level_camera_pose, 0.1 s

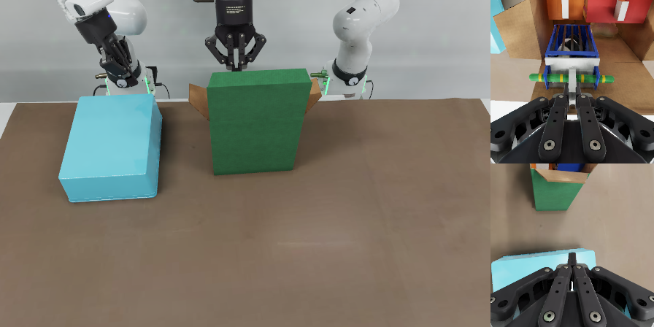R -258 588 667, 39 88 -26, -2 -27 -96, 1. L -8 541 637, 4 94 -35, 99 -1 11, 11. Camera 889, 2 81 59, 100 -2 0
R435647417539588474498473404001 L498635409504594465599499511011

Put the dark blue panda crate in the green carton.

R435647417539588474498473404000 L497641411503594466600500510000
